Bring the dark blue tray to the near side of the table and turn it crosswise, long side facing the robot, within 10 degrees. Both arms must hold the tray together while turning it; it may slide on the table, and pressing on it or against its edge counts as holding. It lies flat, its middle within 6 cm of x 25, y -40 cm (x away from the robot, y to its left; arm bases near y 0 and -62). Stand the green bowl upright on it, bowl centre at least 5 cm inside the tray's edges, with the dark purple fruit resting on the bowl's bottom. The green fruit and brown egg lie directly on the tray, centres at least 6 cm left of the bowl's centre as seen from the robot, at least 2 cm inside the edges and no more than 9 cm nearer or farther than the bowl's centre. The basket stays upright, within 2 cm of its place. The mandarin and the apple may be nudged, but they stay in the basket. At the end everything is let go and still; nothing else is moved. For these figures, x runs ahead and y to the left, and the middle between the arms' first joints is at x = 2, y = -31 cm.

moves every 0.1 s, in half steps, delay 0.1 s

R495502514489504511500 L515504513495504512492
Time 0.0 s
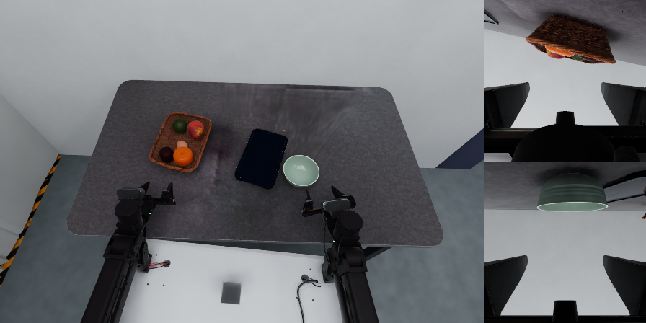C558 R569700349483522596402500482088 L434703354520528594404525513088

R490506529478506524500 L532508527492508525492
R491494539477512532491 L537496537495510533487
R491486543481514534491 L536476543503510534491
R491490543479516534491 L538476545503512532487
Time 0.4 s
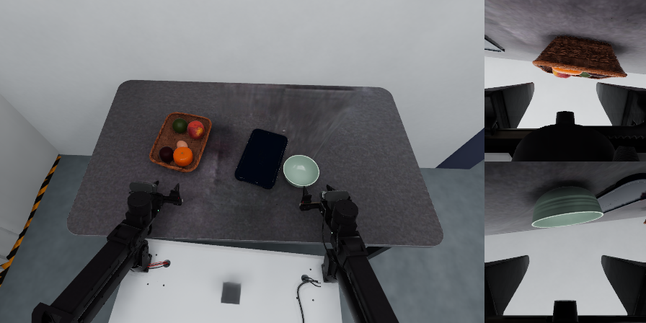C558 R566704353482536591402484487082 L440708358521541589402512518075

R491494541477518534495 L538484543499514532491
R491494541477518532493 L540486543496516530487
R491496541475520532495 L540490543496516530491
R489500539474520530492 L541494541494518531488
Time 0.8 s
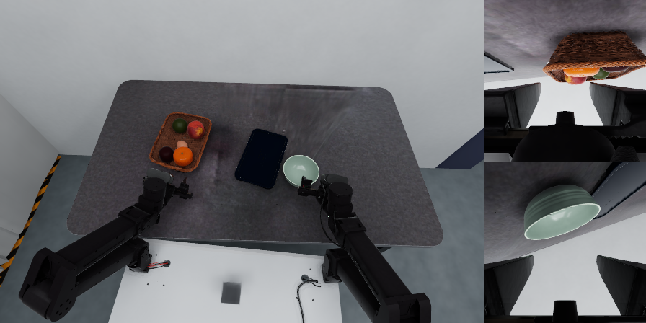C558 R564703360482548586407464501072 L448708364520550584404493528058

R491506537472522528494 L541494541494518531492
R491506537472524528493 L541496539492520531487
R493506537470524529495 L541502537492520531491
R493506535470526527493 L541504537490522531487
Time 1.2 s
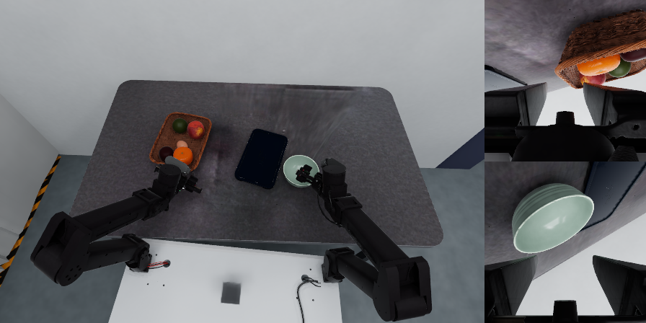C558 R562704368483561578416450520063 L456709371520559578411477540042

R491506535470526525495 L541502539490522529491
R491508535472528524493 L541502539490524529487
R493510533472528522495 L541504535490524529491
R493510533470530521493 L543506535490526527488
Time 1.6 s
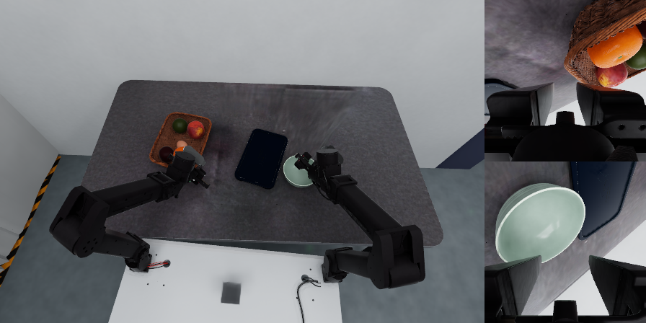C558 R560705375484572568429444542054 L464711378518568571423465554026

R493508535470530521495 L543506535488528525492
R493510533469532519492 L545508534488528525489
R492512531469532519495 L547508532488530525492
R492514531469534517494 L545508530486530523487
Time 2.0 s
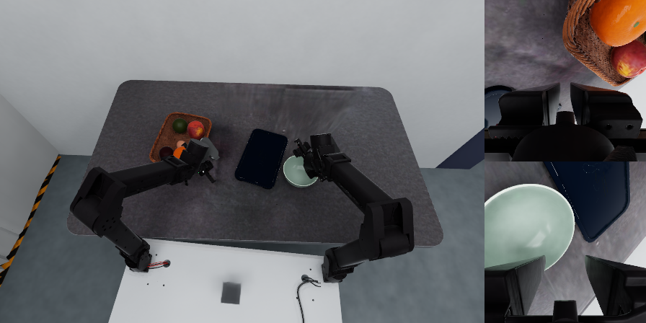C558 R558706382486581556445446564045 L472712385517576563440457567011

R492512531469534517500 L545508532486530523491
R492512529469534515500 L545510530486532521500
R492514529469534513500 L544512528486532521500
R492516527467534513500 L544512528486532519500
